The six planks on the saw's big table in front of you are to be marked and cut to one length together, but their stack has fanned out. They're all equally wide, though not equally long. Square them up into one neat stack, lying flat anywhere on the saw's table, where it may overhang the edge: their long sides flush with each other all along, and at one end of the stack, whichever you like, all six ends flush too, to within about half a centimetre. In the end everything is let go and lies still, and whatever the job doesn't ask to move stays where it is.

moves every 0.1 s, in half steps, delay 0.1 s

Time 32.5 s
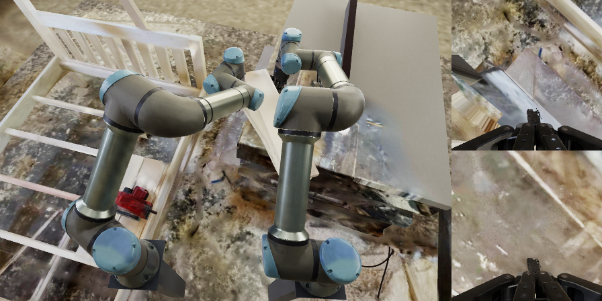C559 R563749476494599491542494409000 L517749455508600503458501591001

R478494490
R478494490 L501496502
R476494490499500502500 L501496502
R476494490 L501496502
R476494490 L498498501
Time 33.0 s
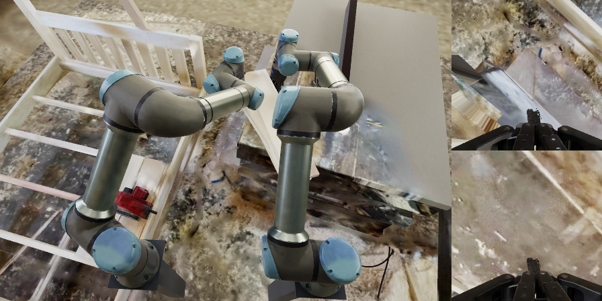C559 R559749474493599490542494409000 L517749455508600503458501591001

R476494490 L499496502
R478494490 L501496502
R478494488 L501496502
R481494491
R500500500 L500500500
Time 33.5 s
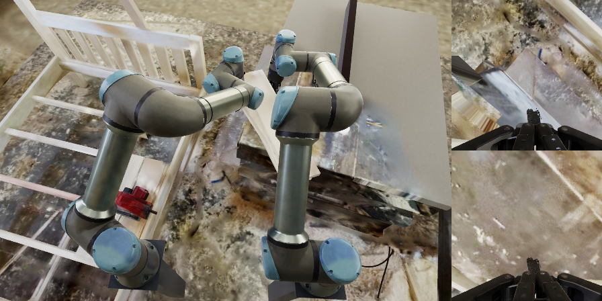C559 R557749473493599490542494409000 L517749455508600503458501591001

R500500500
R515502510
R512502507
R507500504
hold
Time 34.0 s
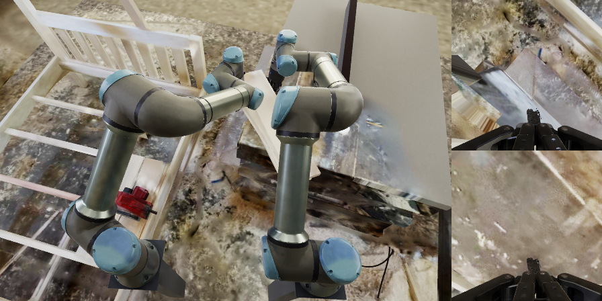C559 R558749473493599490542494409000 L517749455508600503458501591001

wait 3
R499490498500512500500 L503498495
R499480496500524500500 L504498491501502502500
R499478496500522500500 L507494494
R499482498502510499500 L507492502
R499490498 L508492506502502499500
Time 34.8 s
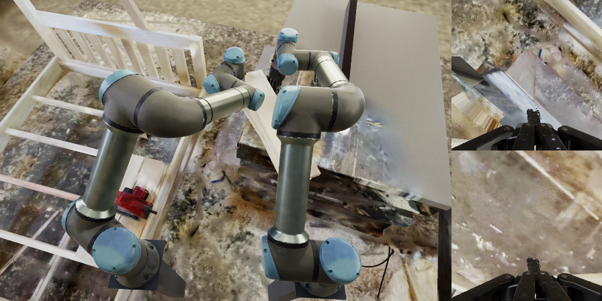C559 R558746473492599491532494405000 L518748454508600503459500591001

R500488500 L509492508501504498500
R500490500 L510496507
R500490500 L510494507499504498500
R500490500 L509498508
R500492500 L509500508500504500500
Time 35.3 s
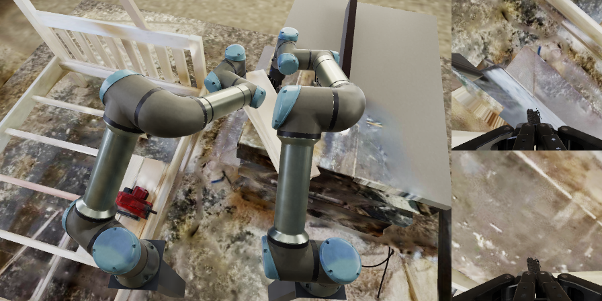C559 R558745472492599491532494405000 L519746456509600503461500592001

R500492500 L509500508
R498492501 L510500507500504500500
R498492501 L510500507
R498492501 L512500507500504500500
R498494501 L512500507501504498500
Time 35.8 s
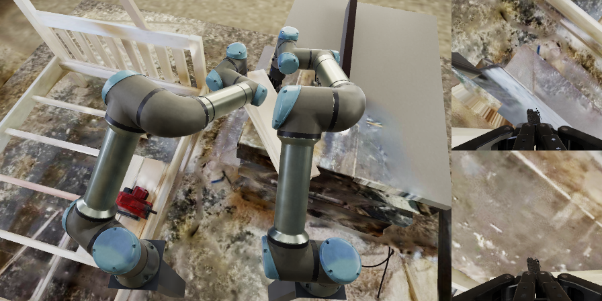C559 R558745472492599491532494405000 L521746457509600503463500593000

R498494501 L512500507501506498500
R498494501 L513500509
R498494501 L510500507
R498496501 L510502507500504500500
R498496501 L510502507
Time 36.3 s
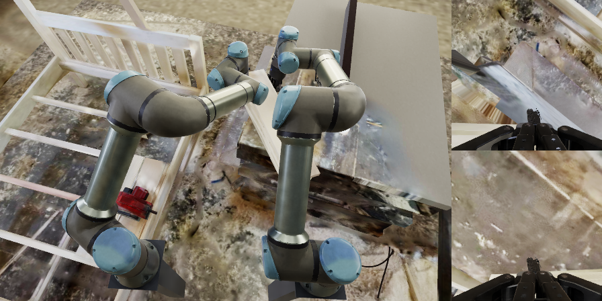C559 R558744473492599491532494405000 L522745459510599503466500594000

L510502505
L507502502
R506494500 L494500502
R513488501 L487498504503500503500
R513490501 L487498504
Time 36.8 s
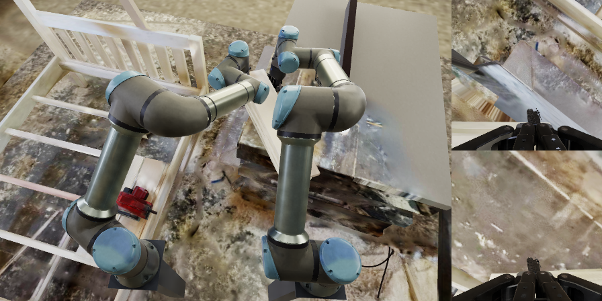C559 R558743473492599491532494405000 L522745459509599503467500595000

R512488499 L488496508
R510486497502500499500 L495494510502500501500
R511480495 L491494513
R510484497504500499500 L491494513504500501500
R510486497 L493494512
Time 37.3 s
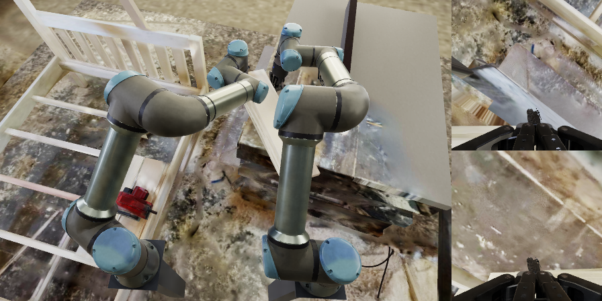C559 R560739472492599492532495405000 L520744461508600506467497594000

R510488497 L493496510504500501500
R510488497502500499500 L493494510
R510490497 L494498508
R508490498 L496496507502500501500
R508492498502500499500 L496498507
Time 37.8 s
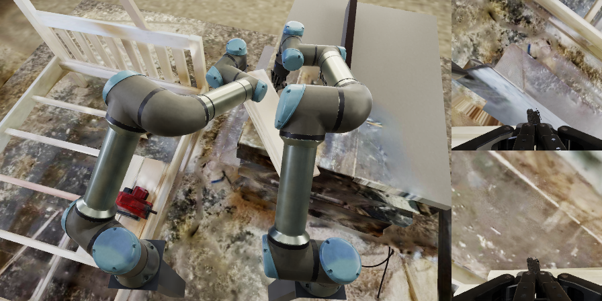C559 R561737471492600494532497405000 L519743463507599508467495594000

R506492498 L496498507
R508494498 L497496505
R506492498502500501500 L495498506501500502500
R506492498 L495500506
R504494499 L495500506
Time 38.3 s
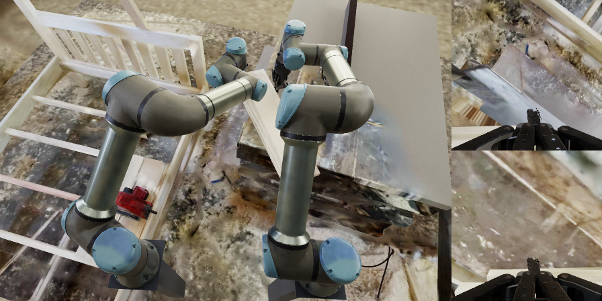C559 R562735471492600495532498405000 L518742464506599509468494594000

R506496500 L497502505
R506496500 L497502505502500501500
R506496498 L497502505
R504494499 L497502503
R506494498 L499498502
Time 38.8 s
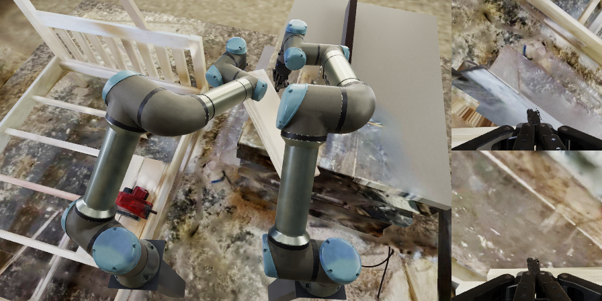C559 R562734471491600496532499405000 L518742465506599510468492594000

R506496498502500499500 L497498505
R506494498 L497496505
R504494499 L497498505
R504496501
R504498501
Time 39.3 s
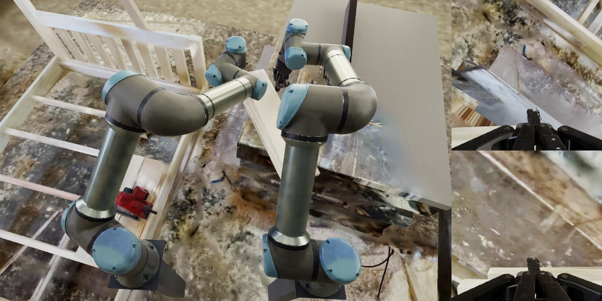C559 R562733470492600496532499405000 L517741466506599510468492594000

R504500501
R504500499
R504502499
R504500501
R504500501
R504500501
R504502499
R504502499
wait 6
R507496496500502500500
R526482482500508500500
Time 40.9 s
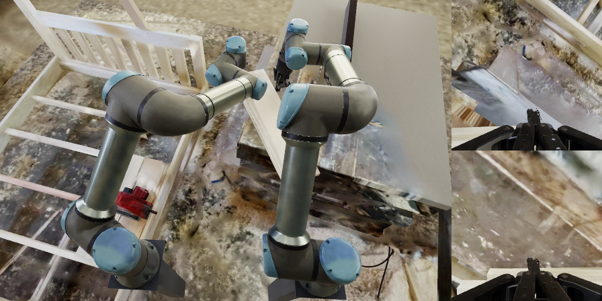C559 R563733470492600497532499405000 L517742466506599510468492594000

R552464458499518502500
R578444432497528503500
R596432406495538506500
R606424378495546506500
R611422351495552506500
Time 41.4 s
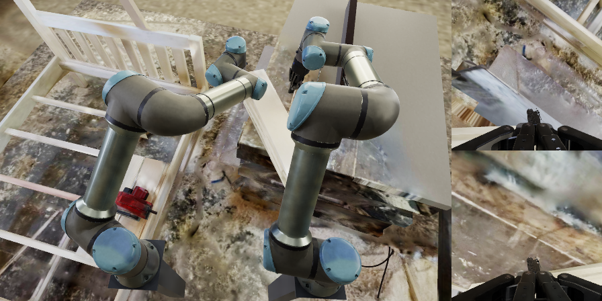C559 R581721454489599496510497401000 L517742466506599510468492594000

R607424328494556508500
R595434308492560509500
R575446291493564510500
R552464283492566509500
R529482282495568510500
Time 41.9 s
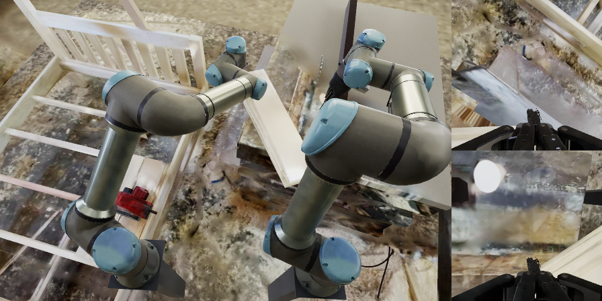C559 R601707410481598498464491407000 L517742466506599510468492594000

R506502288493568510500
R484522301493566510500
R467538320493564510500
R454554340495560510500
R449562365495556510500
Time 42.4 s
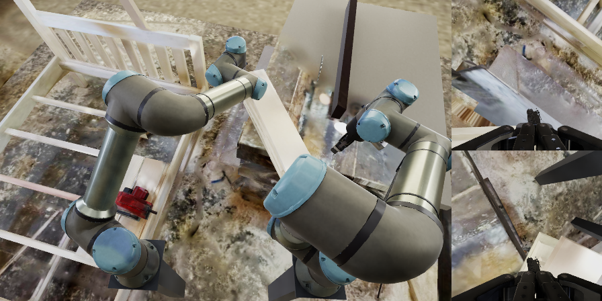C559 R598712366475597504424483438000 L517742466506599510468492594000

R447566388495550510500
R450564414496542507500
R457558436498534507500
R467546457497526505500
R478528475499516504500
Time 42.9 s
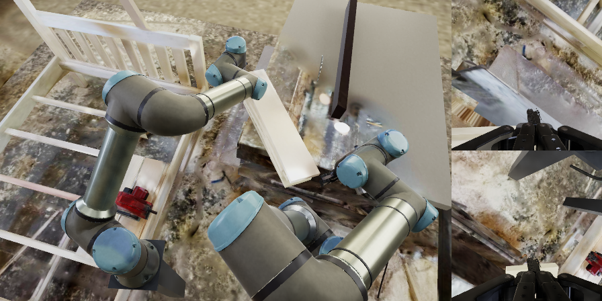C559 R588726346472595510409477465000 L517742466506599510468492594000

R489512491499508502500
R496502499
hold
hold
hold
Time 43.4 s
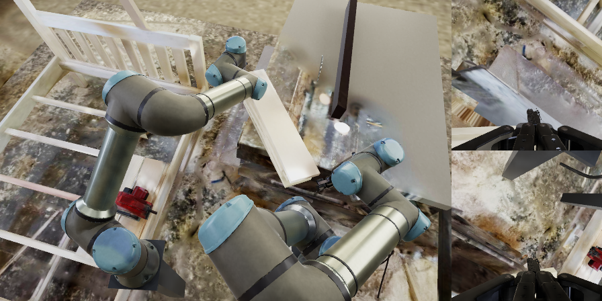C559 R586727345471595510408475469000 L517742466506599510468492594000

hold
R495510506 L495502512502500501500
R488520510 L492504523
R482528511 L489506532504500501500
R482528511 L490508532504500501500
R484528511 L490508530
R484528511 L490506532504500501500
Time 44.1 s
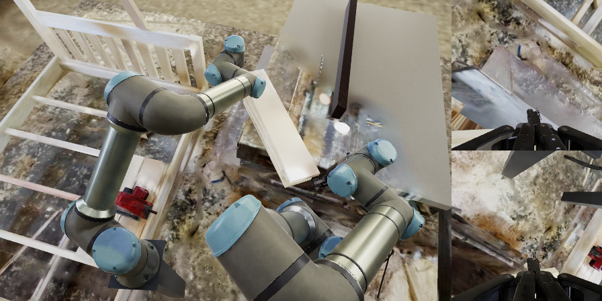C559 R584733347471595510408476469000 L515743472505599513468489594000

R484528511 L490506530
R484528511 L490506530504500501500
R482528511 L490506532
R482526511 L490508530505500503500
R485522513 L486506531503508503500
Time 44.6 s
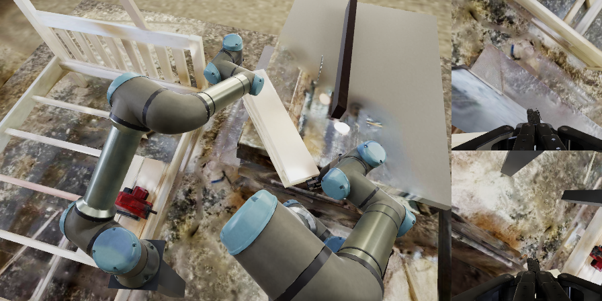C559 R580739350471595511408476469000 L513744479504599516468487594000

R487518514 L483504528506516505500
R490514515 L481500528504522505500
R489510520 L484502523506522505500
R489504526 L486502525505522503500
R489500532 L486502525505522503500
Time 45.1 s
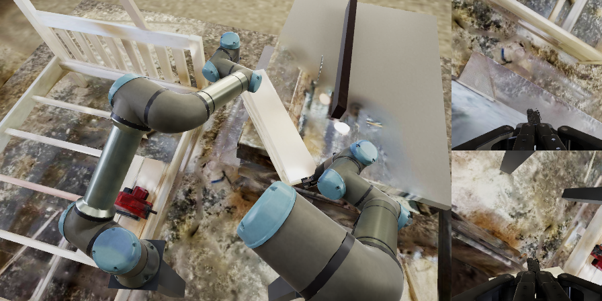C559 R578741354471595510408475469000 L509745485503598519482482597000

R488498531 L486502523503522503500
R490498524 L489500526506524505500
R493496519 L491500526506526505500
R497496511 L495500520505518503500
R498496509 L495500518502516501500
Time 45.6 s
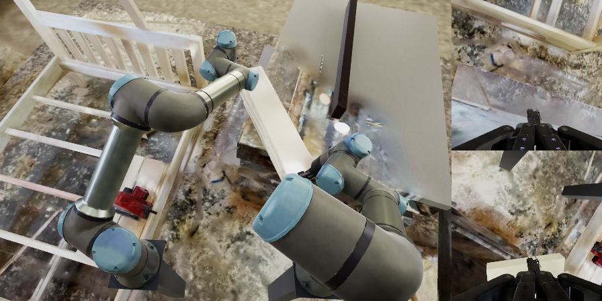C559 R576741359471595510408475469000 L507745491504598522501478598000

R498496507 L497500520504516501500
R496496507 L496500522505520503500
R496496507 L499500519505518503500
R498496507 L499500519503516503500
R498494509 L501502518502514501500
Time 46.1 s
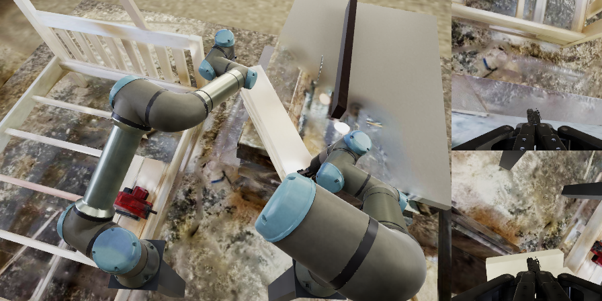C559 R576740361471595510408475469000 L506745495505597524514475596000

R498496507 L501502516502512501500
R498496507 L501502512504512499500
R497498505 L503500512504512501500
R498498507 L503500512502512501500
R497498505 L503500512502510501500
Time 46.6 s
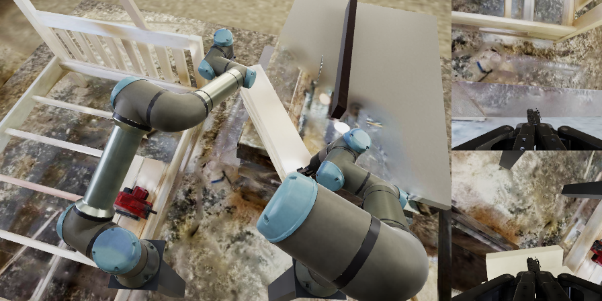C559 R575740362471595510408475469000 L506745498507596526523473594000

R499498504 L503500510502508499500
R499498504 L500500508502506499500
R499498504 L502502506500506500500
R499498504 L502500506500506500500
L502500506502506499500
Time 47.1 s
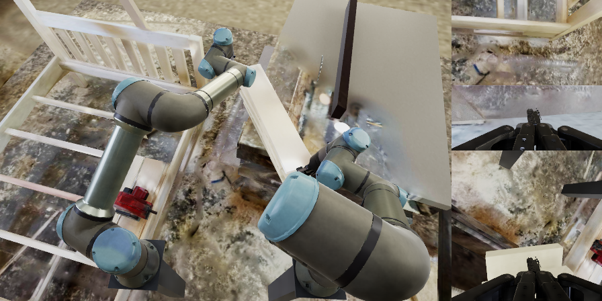C559 R575739362471595510408475469000 L507745500508596526528472592000

R499498504 L502500506
R499498504 L504500505502506501500
R499498504 L501502504
L502500506501506502500
L504500505500504500500
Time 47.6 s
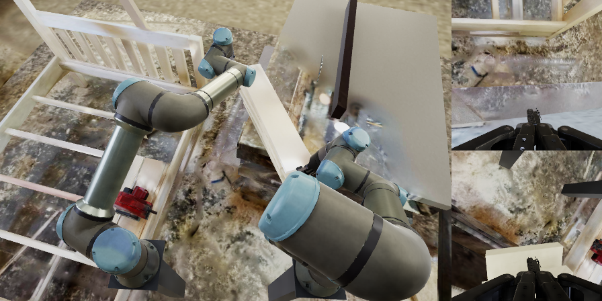C559 R575739363471595510408475469000 L507745501509596527531471591000

R499500504 L504500505502506499500
R499500504 L501502504
R499498504 L501502504502506499500
L502498506
L504500505500506500500
